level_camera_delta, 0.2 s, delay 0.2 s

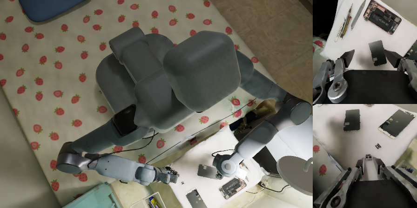R 120 1261 -158, 59 80 -12, -21 0 -98, 28. L 371 1174 -106, 23 97 -12, -47 0 -88, 84. Camera 1516, 0 98 22, 100 0 0

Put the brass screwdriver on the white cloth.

R465470472498510500501 L500500500500500500501
